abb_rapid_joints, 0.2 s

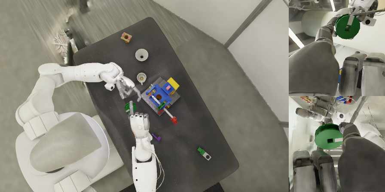R joints 100 -55 -22 118 -102 -30 2, 375 33 290, 18 74 -65, -54 -48 -69, 54, tips -54 -66 198, -51 -131 198, -23 -77 97, -4 -81 91, 15 -88 82. L joints 26 -46 53 92 -24 42 -3, 388 85 263, -39 -83 39, 70 -55 -45, 73, tips -54 57 200, -53 143 199, -21 75 100, -1 76 94, 18 83 84. Camera 385 -87 1322, 8 14 -99, 87 -50 0
T_ROB_R: MoveAbsJ [99.7,-55.0,-22.1,118.2,-102.3,-30.1,1.6], vmax, fine, tool0;
T_ROB_R: g_MoveTo 54.0;
T_ROB_R: Set_thumb [-53.9,-65.8,198.5];
T_ROB_R: Set_index [-51.3,-130.9,197.7];
T_ROB_R: Set_middle [-23.1,-77.4,96.7];
T_ROB_R: Set_ring [-3.6,-80.5,90.8];
T_ROB_R: Set_little [15.5,-87.7,82.0];
T_ROB_L: MoveAbsJ [25.8,-45.7,53.5,92.5,-24.2,42.2,-3.3], vmax, fine, tool0;
T_ROB_L: g_MoveTo 73.0;
T_ROB_L: Set_thumb [-53.8,57.2,200.2];
T_ROB_L: Set_index [-52.8,143.4,199.0];
T_ROB_L: Set_middle [-20.6,75.4,100.5];
T_ROB_L: Set_ring [-1.0,76.1,94.2];
T_ROB_L: Set_little [18.2,82.8,84.5];

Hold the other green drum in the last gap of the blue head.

T_ROB_R: g_MoveTo 10.9;
T_ROB_L: MoveAbsJ [25.6,-45.7,53.4,93.7,-24.1,41.1,-3.6], vmax, fine, tool0;
T_ROB_L: g_MoveTo 75.8;
T_ROB_L: Set_thumb [-53.7,57.4,200.2];
T_ROB_L: Set_index [-52.5,142.9,199.1];
